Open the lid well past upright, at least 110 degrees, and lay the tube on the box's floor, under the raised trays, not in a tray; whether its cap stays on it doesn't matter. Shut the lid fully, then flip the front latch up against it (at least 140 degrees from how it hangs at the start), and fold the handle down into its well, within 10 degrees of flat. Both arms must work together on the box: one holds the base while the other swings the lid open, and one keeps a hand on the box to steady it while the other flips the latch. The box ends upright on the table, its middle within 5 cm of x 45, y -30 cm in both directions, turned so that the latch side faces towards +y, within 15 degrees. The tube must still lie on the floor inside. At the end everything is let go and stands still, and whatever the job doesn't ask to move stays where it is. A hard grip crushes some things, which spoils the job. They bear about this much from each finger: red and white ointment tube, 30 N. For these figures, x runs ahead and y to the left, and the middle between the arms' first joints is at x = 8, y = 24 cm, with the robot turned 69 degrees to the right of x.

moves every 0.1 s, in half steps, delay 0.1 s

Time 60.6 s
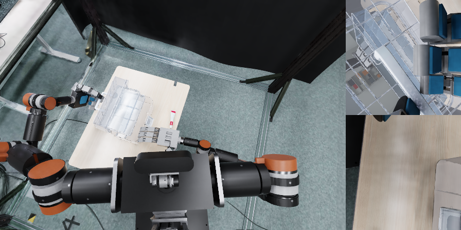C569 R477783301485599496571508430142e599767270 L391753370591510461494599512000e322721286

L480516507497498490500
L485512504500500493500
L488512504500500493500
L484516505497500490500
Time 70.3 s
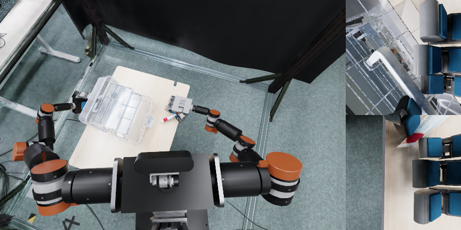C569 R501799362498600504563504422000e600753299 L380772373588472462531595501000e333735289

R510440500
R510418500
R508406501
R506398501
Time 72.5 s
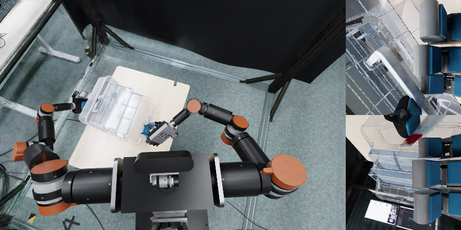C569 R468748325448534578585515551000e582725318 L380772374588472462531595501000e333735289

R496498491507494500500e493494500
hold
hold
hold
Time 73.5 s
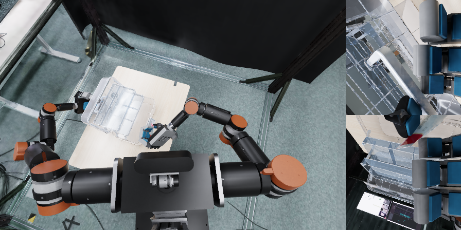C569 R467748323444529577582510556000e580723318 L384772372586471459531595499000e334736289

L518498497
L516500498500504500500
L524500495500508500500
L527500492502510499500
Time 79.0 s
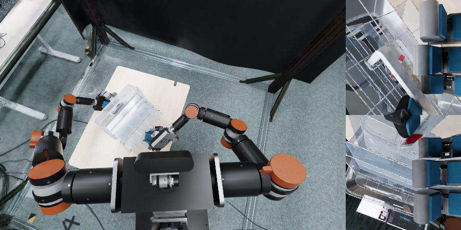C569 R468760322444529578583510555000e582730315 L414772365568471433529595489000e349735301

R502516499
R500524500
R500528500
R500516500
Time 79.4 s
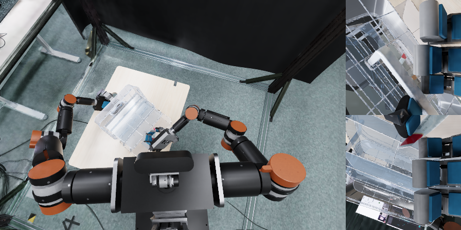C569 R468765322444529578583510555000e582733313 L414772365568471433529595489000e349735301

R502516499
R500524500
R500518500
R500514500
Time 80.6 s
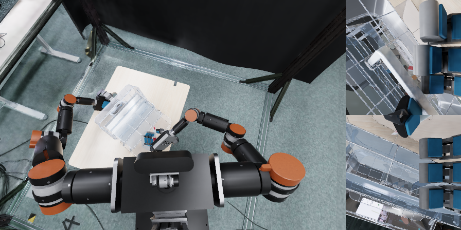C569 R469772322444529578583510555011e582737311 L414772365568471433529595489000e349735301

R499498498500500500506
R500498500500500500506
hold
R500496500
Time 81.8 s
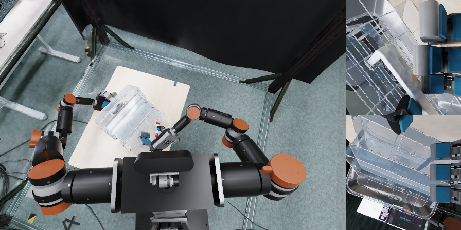C569 R471756320445530578583510555043e584729316 L414772365568471433529595489000e349735301

R506420495500500500540
R503432498501500502540e490472510
R503442498501500502540e484486502
R500468497500500500540
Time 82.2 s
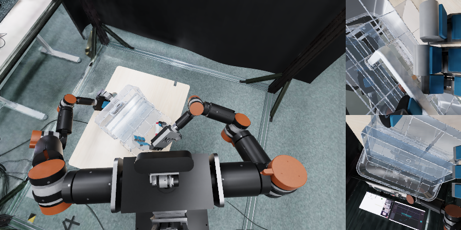C569 R472740319445530578583510555107e583722320 L414772365568471433529595489000e349735301

R497492500500498500525
R500500500500500500509
hold
hold
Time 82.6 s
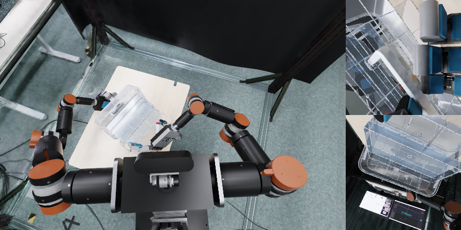C569 R472737319445530578583510555139e582721320 L414772365568471433529595489000e349735301

hold
hold
L489500506500494500500
L478500511500488500500
L485502506500494500500
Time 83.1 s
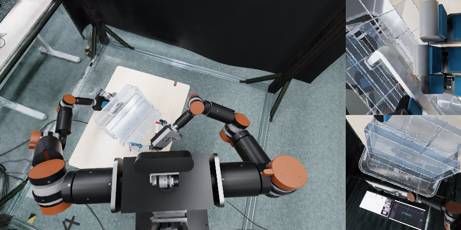C569 R472737319445530578583510555139e582721320 L412772366570471435530595490000e348736301

L485502506500494500500
L478498511500490500500
L476500511500492500500
L484500509
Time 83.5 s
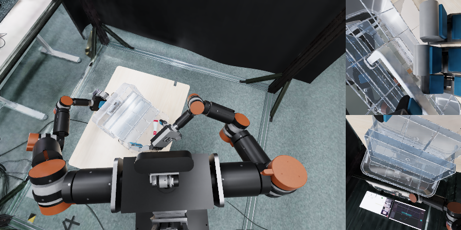C569 R472737319445530578583510555139e582721320 L408772367574471439530595492000e346736298

L484500509500494500500
L477500512500490500500
L476502511500490500500
L480500510500492500500
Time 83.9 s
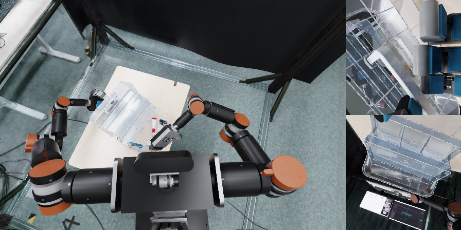C569 R472737319445530578583510555139e582721320 L404772370577471444531595494000e344736297

L482500509500492500500
L483500510500492500500
L483502508500492500500
L483500508500492500500
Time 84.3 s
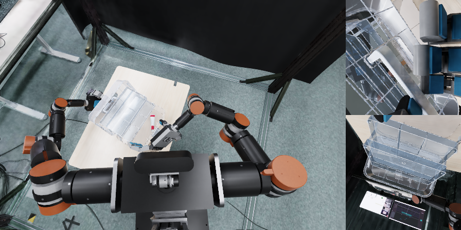C569 R472737319445530578583510555139e582721320 L400772372581471449531595496000e342736296

L485500506
L492500506500496500500
L492498506
L488500504500496500500
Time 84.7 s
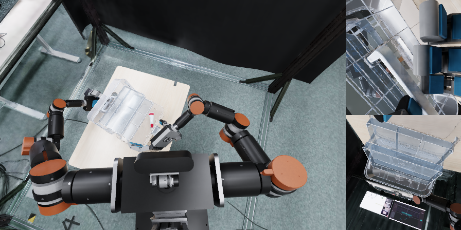C569 R472737319445530578583510555139e582721320 L397772373583471452531595497000e341737295

L489500506
L492502503500496500500
L494498505
L492500503500496500500
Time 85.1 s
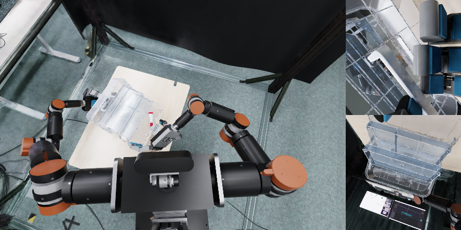C569 R472737319445530578583510555139e582721320 L395772374584471454531595498000e340737294

L494500505
L494500502
L494498502500498500500
L497500502
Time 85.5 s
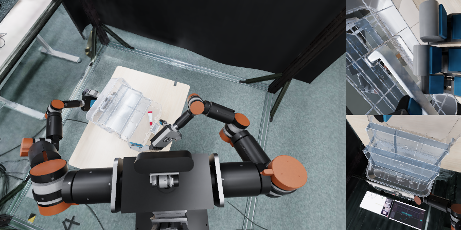C569 R472737319445530578583510555139e582721320 L394772375585471456531595498000e339737293

L497500502
L497500502500498500500
L495500504
L494500502500498500500
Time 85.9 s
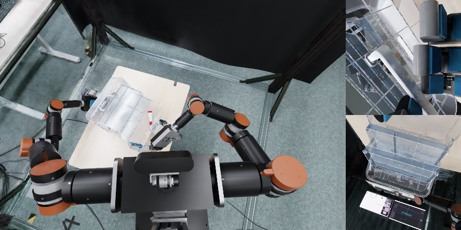C569 R472737319445530578583510555139e582721320 L393772376585471457531595499000e339737293

L497498502
L496500501500498500500
L494500502
L495500504500496500500
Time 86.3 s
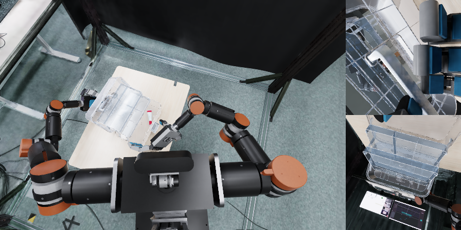C569 R472737319445530578583510555139e582721320 L392772376586471458531595499000e338737293

L497498502
L496502501
hold
hold
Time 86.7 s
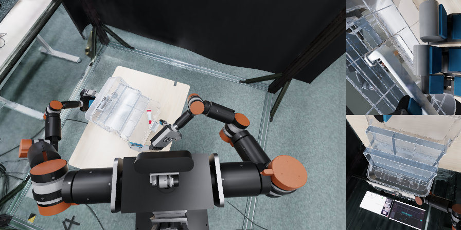C569 R472737319445530578583510555139e582721320 L391772376587471459531595500000e338737292

hold
hold
R501504502504500499500e503500500
R509518508515498496500e507500502
R520536520527498492500e516502505
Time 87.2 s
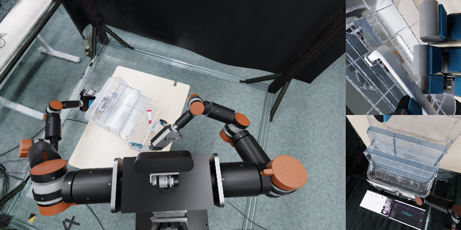C569 R473739320445527579583507555139e583721320 L391772376587471459531595500000e338737292

R529550528539498488500e522502506
R537558532548496487500e528502507
R543558537554492485500e533502508
R547556542558490484500e536500508
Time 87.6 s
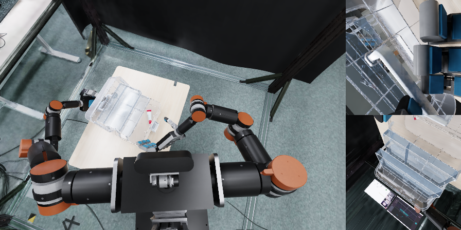C569 R480750327444505583581481556139e588722321 L391772376587471459531595500000e338737292

R547550539559488485500e540502507
R548542534559484488500e542502506
R544532525556482491500e542502506
R540526517550482490500e537502502
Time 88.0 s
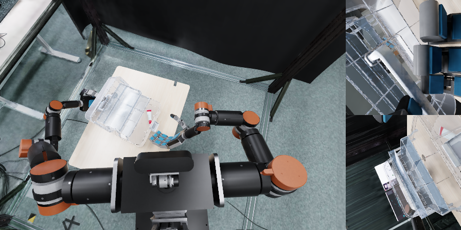C569 R490760335435475571572449547140e596722323 L391772376587471459531595500000e338737292

R535518506544482492500e534502502
R529512498539482495500e531502502
R521508494530484497500e526502501
R515506494520490497500e517502500
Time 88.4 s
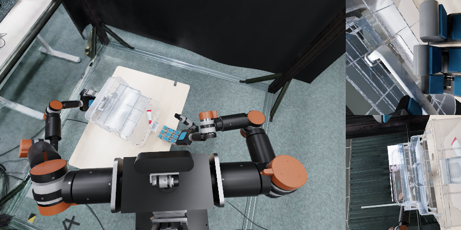C569 R497763336424457550563431536140e604722323 L391772376587471459531595500000e338737292

R509502496512494499500e510502500
R503500498e504500499
hold
hold
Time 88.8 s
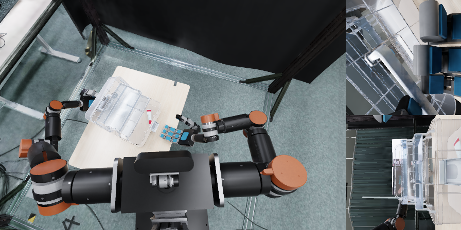C569 R498764335422455543561428533140e606723323 L391772376587471459531595500000e338737293

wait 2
R491508504 L502494499501506504500
R483516508 L503488498503512508500
R480518507e490538483 L502486499503512508500
R483514508e493548478 L502490499503510508500
R482510506 L504486499506506511500
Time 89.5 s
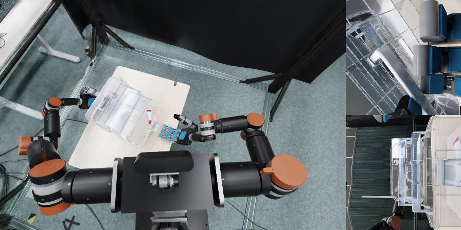C569 R495766337422454543561428533140e604727321 L392770376585477452526597499000e338734295

R477506510 L506480498505502514500
R476504511e481526484 L506480495506500515500
R480504507e486532481 L505484496507500512500
R479504506 L505486494505502514500
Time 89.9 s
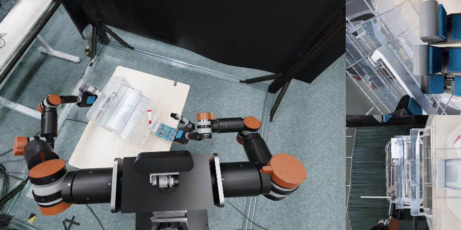C569 R490768339422455543561428533140e600731318 L393766376586487450517599503000e335731294

R476500511 L508482494506502515500
R476500511 L508480494508500517500
R479500508 L508482494505500514500
R486500505e487508492 L511482494507502512500
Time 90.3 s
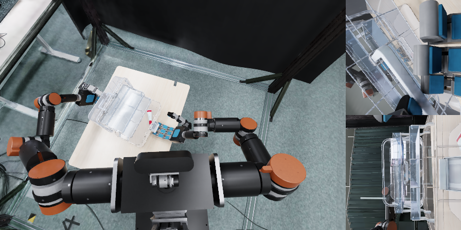C569 R485768342422455544561428533140e596732317 L395762375587499450506600508000e331728293

R491500504e491510492 L514480495508500517500
R491500502 L512480493508500517500
R494500502 L508486494506502511500
R496500501 L511486494506502511500
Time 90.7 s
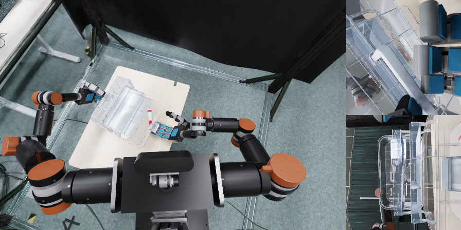C569 R483768342422455544561428533140e594733316 L398758373586511450495599513000e329724293

R496500501 L517482492506500515500
R494500502 L516480491508500517500
R497500502 L511486494506502511500
L512488493506502511500
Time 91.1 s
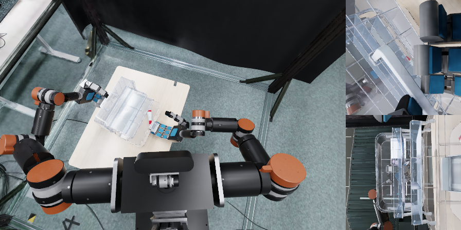C569 R482768343422455544561428533140e593733316 L401754372584522451485597517000e329720294

L518486491506500515500
L520484490508502517500
L514488495506502511500
L514490495506500511500
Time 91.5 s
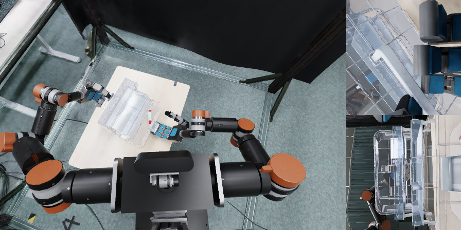C569 R482768343422455543561428534140e593733316 L404751370581533452475594522000e330718297

L520488490506500515500
L523486490508502517500
L515490494506500511500
L517492492506500511500
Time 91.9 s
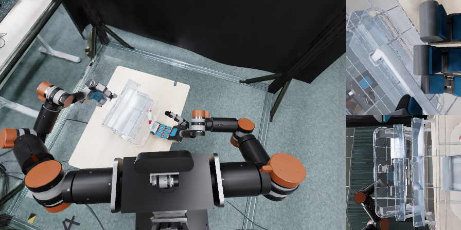C569 R482768343422454543561428534140e593733316 L408749369577543454465590526000e333715300

L520490490506502515500
L524488489508502517500
L518492494506500511500
L517494492506502511500
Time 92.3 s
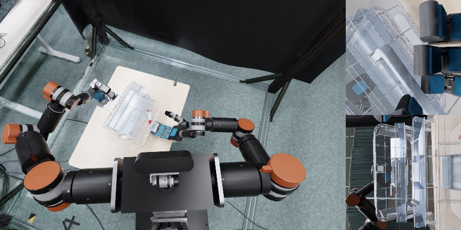C569 R482768343422454543561428534140e593733316 L412747367572554456456584530000e337713304

L520494490506500515500
L526492488508500517500
L520496493506502511500e530506517
L518496494506502511500e532510516
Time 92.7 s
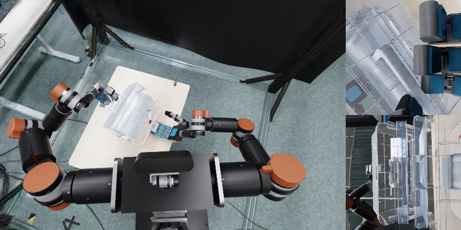C569 R482768343422454543561428534140e593733316 L416746365566563459447578534000e343711309

L523498490508500517500
L526496488509500518500
L518496491507500512500
L520498493507502512500
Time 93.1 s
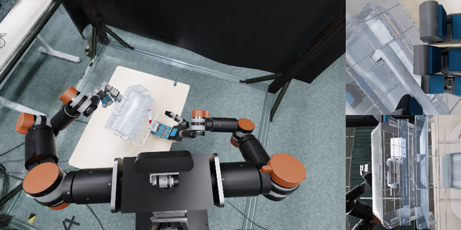C569 R482768343422454543561428534140e593733316 L420745363558572463438569538000e352710313

L523500490509502518500
L526500488508500521500e559500518
L518500491505500514500e543508510
L521502492506502511500
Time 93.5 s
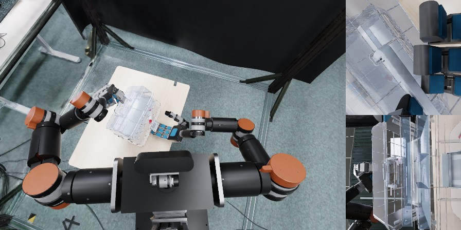C569 R482768343422454543561428534140e593733316 L425745361548582467430558542000e362709317

L523504490509500518500
L526504488510500520500
L518502491505502514500
L517504492505502514500
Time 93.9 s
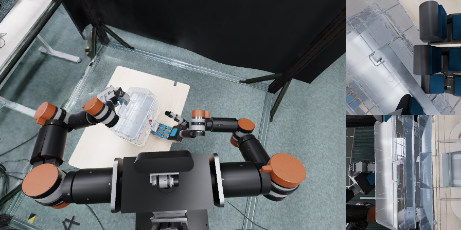C569 R482768343422454543561428534140e593733316 L429746359537589472423546545000e372708319

L523508490509500518500e554510502
L526508488510500520500e562512499
L518506491506500511500
L515506494504502512500
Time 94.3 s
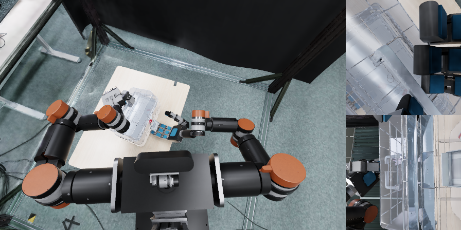C569 R482768343422455543561428534140e593733316 L433747357526594478418533547000e382709319

L517510492508500517500
L518508491506500515500e547518492
L518508491505502514500e540524490
L512508493503500508500
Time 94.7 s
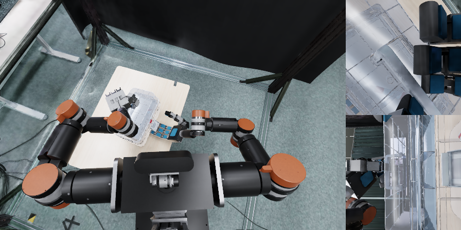C569 R482768343422455543561428534140e593733316 L437749356514597482415521549000e390710318

L509506496503500508500
L512508496506500511500
L511508494506500511500e528528487
L509506496504502509500e524536485
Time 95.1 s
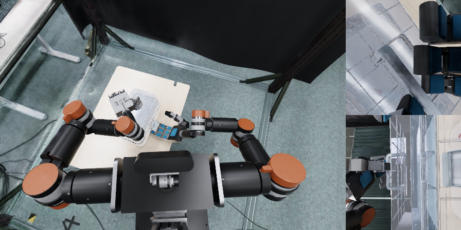C569 R482768343422455543561428534140e593733316 L439750355507599486414513549000e396711317

L511510494502500506500
L509508496502500506500
L508506497503500508500
L506504495503500508500e517534482
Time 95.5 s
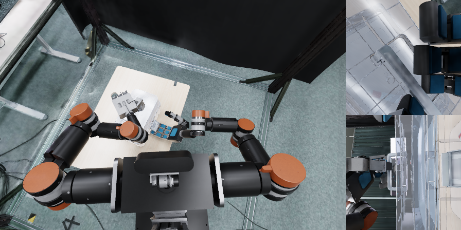C569 R482768343422455543561428534140e593733316 L441752354501599488413507549000e400716314

L505502496e510542483
L503506498499500498536
L500502500500500500536
L500500500500500500518
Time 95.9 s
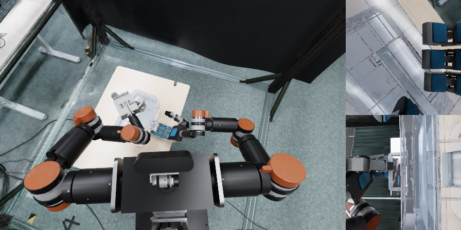C569 R482768343422455543561428534140e593733316 L442752354499599489413504550024e402720312

hold
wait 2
L500504500
L500506500
L500506500
